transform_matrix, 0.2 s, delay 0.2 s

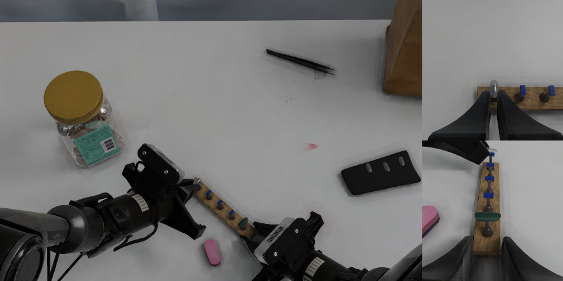R 288 14 14, 57 67 -48, 76 -65 -1, 24. L 358 121 36, 57 -49 -66, -65 -76 0, 6. Camera -15 21 881, 48 7 -87, 5 -100 -5
right matrix: 0.322 0.759 0.565 0.288 0.362 -0.650 0.668 0.014 0.875 -0.010 -0.484 0.014; gripper: 0.024
left matrix: 0.501 -0.650 0.571 0.358 -0.424 -0.760 -0.492 0.121 0.754 0.004 -0.657 0.036; gripper: 0.006

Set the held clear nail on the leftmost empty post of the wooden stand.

right gripper: 0.020
left matrix: 0.496 -0.653 0.572 0.358 -0.426 -0.757 -0.495 0.121 0.756 0.002 -0.654 0.034; gripper: 0.002
